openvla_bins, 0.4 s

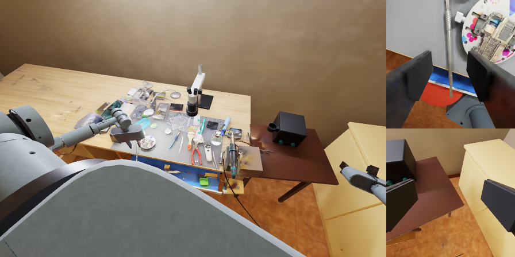R 707 181 728, 42 -16 89, 86 39 -34, 88. L -352 102 1015, -1 56 83, 99 -11 9, 47. Base. Head 32 52. Camera 911, 0 -62 -79

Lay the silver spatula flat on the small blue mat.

128 128 128 128 128 128 254 126 147 134 116 124 122 66 128 128 128 128 128
